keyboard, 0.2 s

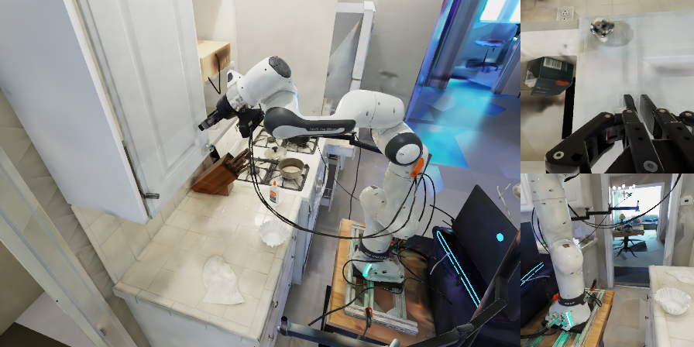R -189 433 830, -71 64 29, -37 0 -93, 14. Camera 1041, 0 61 80, 100 0 0

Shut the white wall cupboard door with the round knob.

> d30 f2 s10 z41
